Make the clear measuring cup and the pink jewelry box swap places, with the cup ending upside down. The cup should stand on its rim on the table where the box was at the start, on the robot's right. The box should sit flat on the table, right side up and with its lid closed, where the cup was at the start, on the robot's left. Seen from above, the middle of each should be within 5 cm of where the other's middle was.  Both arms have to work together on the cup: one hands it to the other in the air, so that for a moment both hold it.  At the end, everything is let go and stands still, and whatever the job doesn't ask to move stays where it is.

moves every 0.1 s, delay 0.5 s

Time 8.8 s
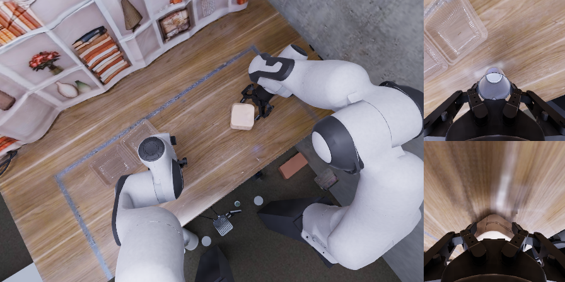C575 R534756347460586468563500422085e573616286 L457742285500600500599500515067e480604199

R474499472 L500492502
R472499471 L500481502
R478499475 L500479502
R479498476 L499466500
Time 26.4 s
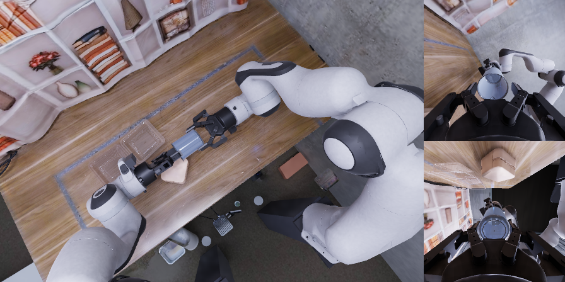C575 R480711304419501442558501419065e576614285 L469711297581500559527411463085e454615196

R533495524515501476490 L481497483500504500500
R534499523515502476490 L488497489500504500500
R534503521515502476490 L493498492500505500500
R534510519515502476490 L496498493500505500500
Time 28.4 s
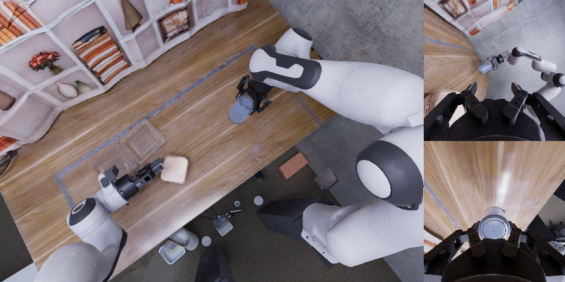C575 R527727343461588471561501420065e584602270 L455711287581500559527411463085e450617192

R501525494514502482490
R499524493510502487490
R500522495507503491490
R502521497504503495490
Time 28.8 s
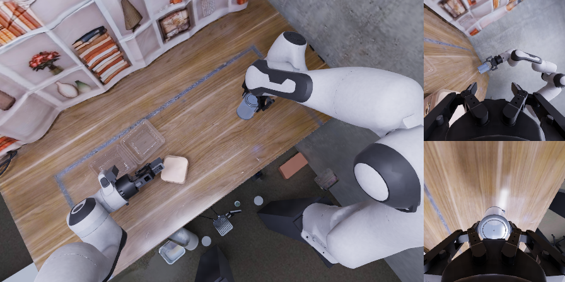C575 R534732348479596484560500420065e583602269 L455711287581500559527411463085e450617192

R503519499503503497490
R503517499502503499490
R501516498501503499490
R500513497
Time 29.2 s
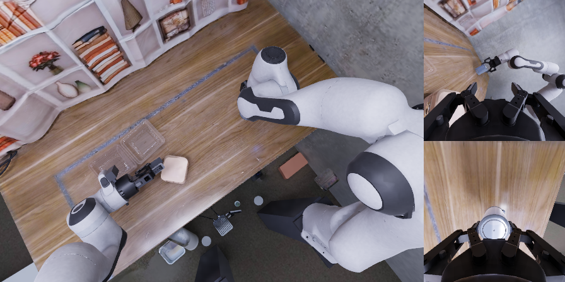C575 R535738347497600497561500421065e579602267 L455711287581500559527411463085e450617192

R499510496
R499508497
R498507497
R498506497501503500520
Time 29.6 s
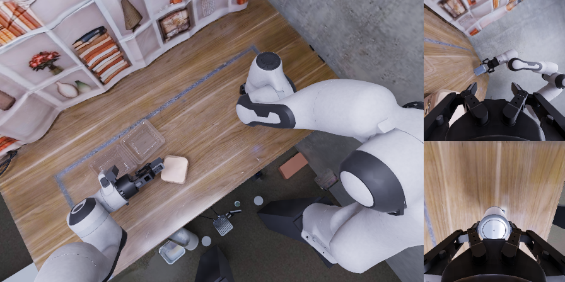C575 R535741347500600499560499420065e577603269 L455711287581500559527411463085e450617192

R498506497501503500520
R499506497501502500520
R499505497501501500514
R500503498
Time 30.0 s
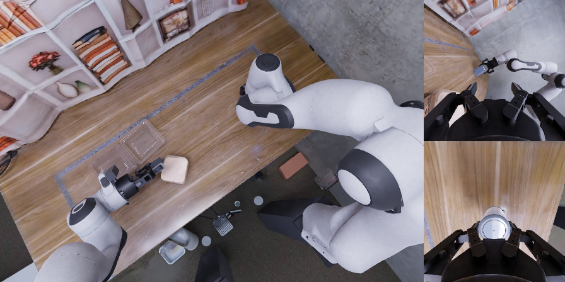C575 R536743347500600499560499420065e576604269 L455711287581500559527411463085e450617192

hold
hold
hold
hold
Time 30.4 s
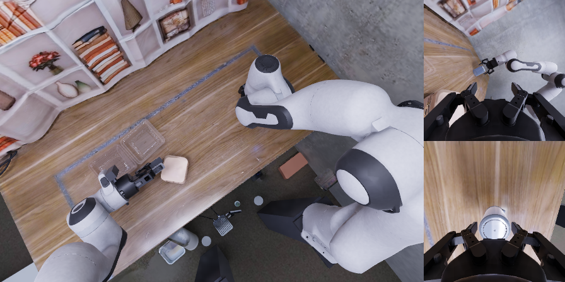C575 R535744347500600500559500419083e576604270 L455711287581500559527411463085e450617192

hold
hold
hold
hold
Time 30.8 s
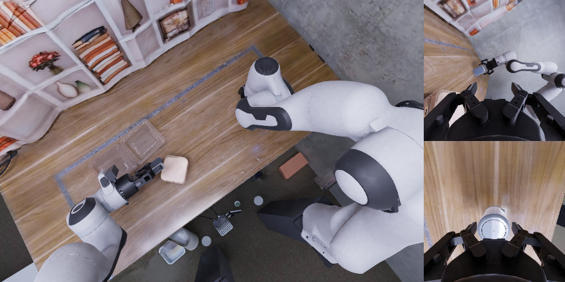C575 R535745346500600500559500419085e575604270 L455711287581500559527411463085e450617192

hold
R500494500
R500489500
R500474500
R500459499
R501456498
R502454497
R503458496
R503465496
R503472496
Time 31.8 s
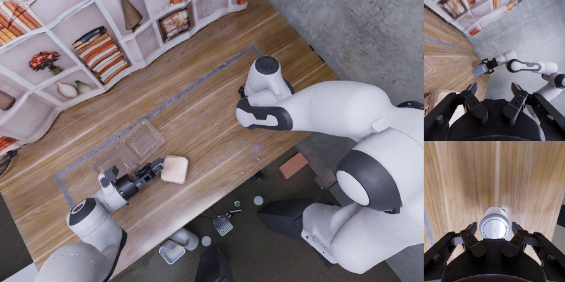C575 R535744347500600501559501419085e576604269 L455711287581500559527411463085e450617192

R503477497
R502481497
R502486498
R502487498
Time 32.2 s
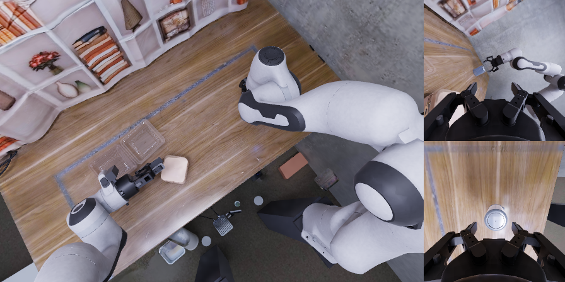C575 R535731347499600501559502419085e581600263 L455711287581500559527411463085e450616192

R502487499
R502486499
R502484499
R502485499
